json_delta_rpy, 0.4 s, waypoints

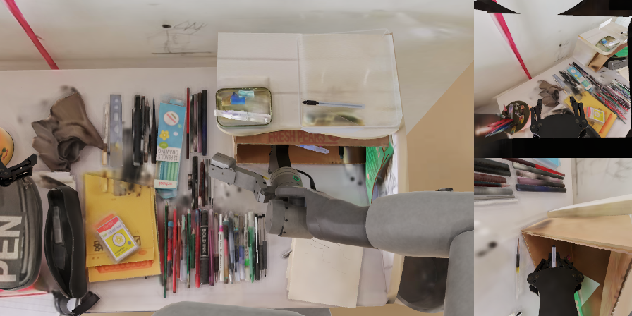R 484 -20 21, 74 14 -66, 67 -7 74, 10. L 356 425 207, 73 -35 -58, -40 -92 4, 72. Camera 117 15 1159, 27 3 -96, 12 -99 0

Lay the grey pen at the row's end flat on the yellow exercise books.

{"right": {"position": {"x": -107.6, "y": -5.1, "z": 23.1}, "rotation": {"roll": 9.9, "pitch": 16.9, "yaw": -15.5}, "grip": 0.26}}
